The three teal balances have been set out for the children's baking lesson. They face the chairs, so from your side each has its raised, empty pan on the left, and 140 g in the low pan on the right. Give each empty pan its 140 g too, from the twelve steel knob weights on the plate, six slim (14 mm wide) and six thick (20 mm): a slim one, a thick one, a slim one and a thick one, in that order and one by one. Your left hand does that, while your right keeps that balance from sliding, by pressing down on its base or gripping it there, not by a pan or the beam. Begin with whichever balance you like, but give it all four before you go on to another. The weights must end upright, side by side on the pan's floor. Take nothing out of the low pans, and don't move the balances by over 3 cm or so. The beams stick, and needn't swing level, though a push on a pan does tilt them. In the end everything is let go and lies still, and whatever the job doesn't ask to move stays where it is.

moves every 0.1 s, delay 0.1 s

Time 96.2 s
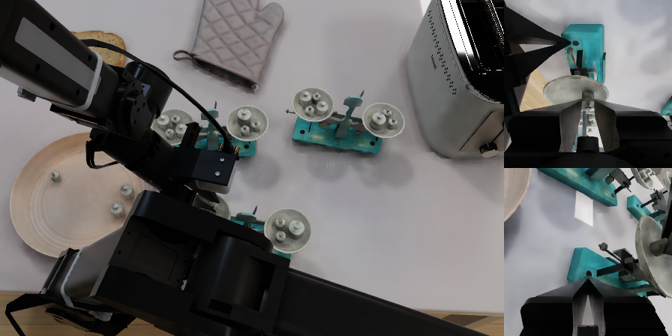C562 R480673316550555567575434498000 L487654320555582485525501597014

R502509495497503502500
R502509495497503502500
R502510495497502502500
R502510495497502502500 L500502500500500501514
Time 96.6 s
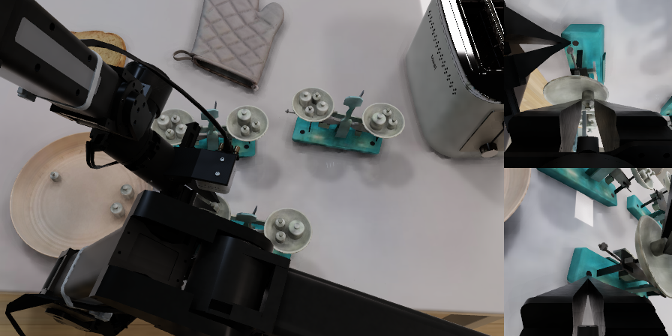C562 R480673316550555567575434498000 L487654320555582485525501597014

R502509495497503502500 L500503500
R502509495497503501500 L499501501
R502509495496503502500 L499498501500500500492
R502509495497502502500 L498488502500500500491
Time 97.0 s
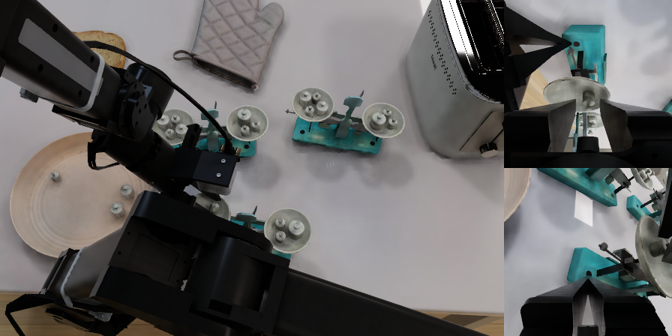C562 R480673316550554567575434498000 L487655320555582484525502597025

R502510495497502502500 L496478502500500500494
R502510495497503502500 L489477506
R502509495497503502500 L481481508
R502509495497503502500 L465490513500501500511
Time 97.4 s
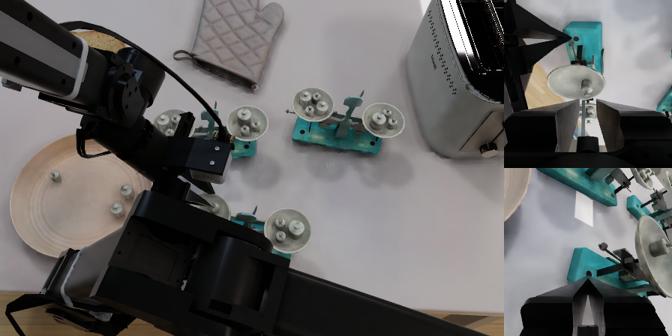C562 R480673316550554567575434498000 L485649321555582485524502597018

R502510495496502502500 L453495519501502499511
R502510495496502502500 L444505522500502499507
R502509495497503502500 L439511522
R502509495497503502500 L443519520500503499500
